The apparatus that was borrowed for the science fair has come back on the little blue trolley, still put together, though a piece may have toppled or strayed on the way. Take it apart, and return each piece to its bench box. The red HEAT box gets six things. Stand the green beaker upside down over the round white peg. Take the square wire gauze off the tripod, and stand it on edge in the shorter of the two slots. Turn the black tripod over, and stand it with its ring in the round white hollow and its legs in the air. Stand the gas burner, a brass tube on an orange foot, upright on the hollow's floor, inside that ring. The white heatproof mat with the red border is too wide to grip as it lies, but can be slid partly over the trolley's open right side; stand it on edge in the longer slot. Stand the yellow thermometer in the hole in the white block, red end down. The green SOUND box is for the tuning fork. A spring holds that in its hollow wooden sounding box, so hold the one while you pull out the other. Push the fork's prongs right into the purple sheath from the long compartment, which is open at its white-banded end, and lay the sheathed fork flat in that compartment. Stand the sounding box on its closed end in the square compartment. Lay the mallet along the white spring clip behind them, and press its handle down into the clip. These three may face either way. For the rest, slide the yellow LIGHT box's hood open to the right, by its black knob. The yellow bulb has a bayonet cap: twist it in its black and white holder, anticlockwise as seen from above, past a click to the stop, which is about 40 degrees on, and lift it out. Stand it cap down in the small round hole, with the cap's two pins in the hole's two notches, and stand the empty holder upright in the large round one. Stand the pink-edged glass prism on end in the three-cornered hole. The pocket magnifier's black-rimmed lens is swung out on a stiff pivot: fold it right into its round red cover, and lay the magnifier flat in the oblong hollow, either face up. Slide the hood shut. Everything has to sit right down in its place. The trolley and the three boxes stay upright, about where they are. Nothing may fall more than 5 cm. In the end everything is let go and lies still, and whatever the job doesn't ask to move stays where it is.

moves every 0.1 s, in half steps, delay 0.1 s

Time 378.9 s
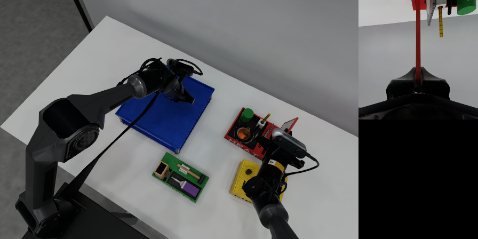C567 R579663312555531578420495559005 L497679352517594530414499551000

R505524516490496499496
R505522513493496500496
R505520513494496501496
R505520513494496501496
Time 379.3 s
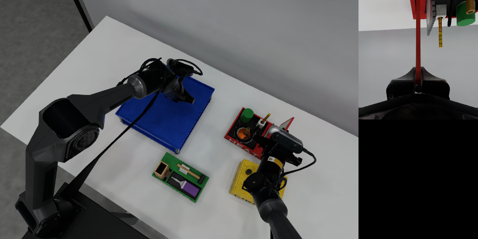C567 R580667314554535577419498558005 L497679352517594530414499551000

R503516512496496500496
R503516512
R501516513496496498496
R502512511
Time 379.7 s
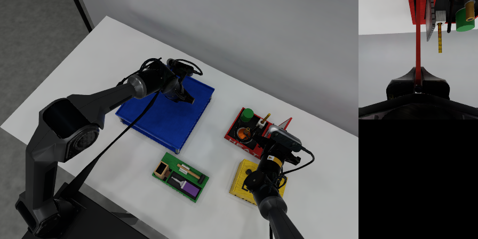C567 R580670315553538576418498558005 L497679352517594530414499551000

R502504508
R502500508
R502498508
R503498505
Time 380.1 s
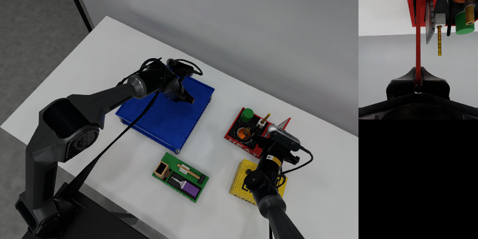C567 R580671316553538576418499557005 L497679352517594530414499551000

R503500505
R502500503
hold
hold
